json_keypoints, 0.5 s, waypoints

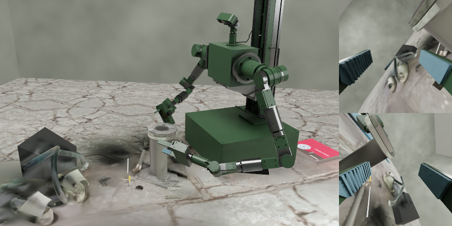R 384 -156 266, 61 78 12, 33 -39 86, 86. L 493 224 268, 63 -76 13, -39 -46 -80, 86. Camera 983 1679 1008, -32 -88 -34, -94 34 0
{"right": {"points": [311.2, -249.7, 251.9, 366.5, -134.8, 221.1, 401.9, -176.3, 311.8]}, "left": {"points": [416.8, 315.6, 253.2, 472.4, 200.0, 226.0, 513.6, 248.3, 310.7]}}

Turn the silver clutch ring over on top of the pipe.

{"right": {"points": [359.9, -208.0, 254.9, 377.3, -84.4, 214.8, 392.7, -98.1, 318.5]}, "left": {"points": [468.4, 289.3, 257.1, 489.4, 166.5, 216.1, 507.7, 180.7, 319.3]}}
